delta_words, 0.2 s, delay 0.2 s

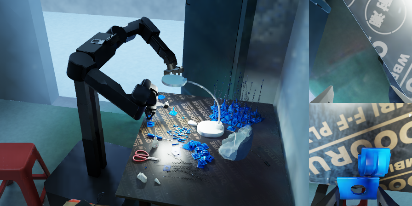R -32 1155 1551, -13 99 -3, -2 -3 -100, 40. L 133 1131 1919, 19 96 -19, -71 0 -70, 59. Camera 1204, 0 56 83, 100 0 0

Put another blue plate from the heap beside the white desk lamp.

R left 9 down 3 away 62 tipaway 1 ccw 3 close 4 L right 0 open 1
